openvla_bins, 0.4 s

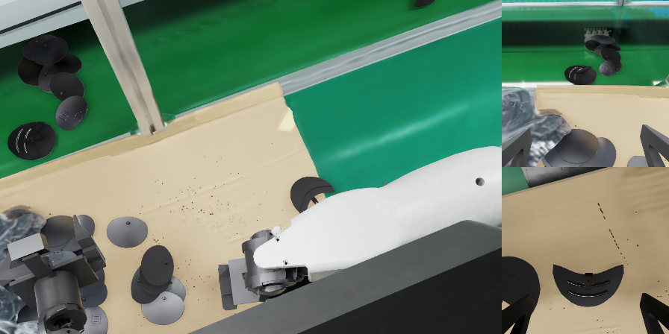R 22 191 923, 0 34 94, -99 13 -4, 89. L -303 101 861, -35 -69 64, 93 -35 13, 89. Camera 989, 0 -33 -94

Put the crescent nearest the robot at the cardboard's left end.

127 135 143 129 128 129 255 128 128 128 128 128 128 254
